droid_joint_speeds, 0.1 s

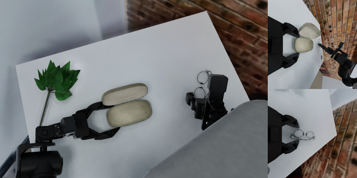R joints 27 -20 12 -133 -58 40 -69, 300 -239 10, 51 -29 -81, -42 -91 6, 59. L joints 3 22 -7 -79 -3 -24 -79, 316 85 12, 0 -93 -37, -99 5 -11, 72. Camera 160 70 840, 28 -9 -96, -31 -95 0

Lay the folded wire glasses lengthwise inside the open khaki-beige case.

[0.02, -0.01, -0.02, -0.01, 0.00, -0.02, 0.02, 0.58, 0.00, 0.00, 0.00, 0.00, 0.00, 0.00, 0.00, 0.41]
